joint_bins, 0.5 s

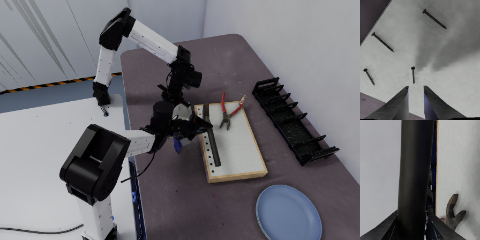R joints 51 109 54 37 56 109, 396 -35 134, 98 -10 -20, -19 9 -98, 21. L joints -19 114 81 -68 15 -51, 286 153 33, -29 -19 -94, 56 -83 0, 12. Camera 209 -374 719, 13 55 -82, 97 -23 0

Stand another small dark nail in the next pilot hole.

128 128 128 128 128 128 0 128 130 126 132 128 127 35
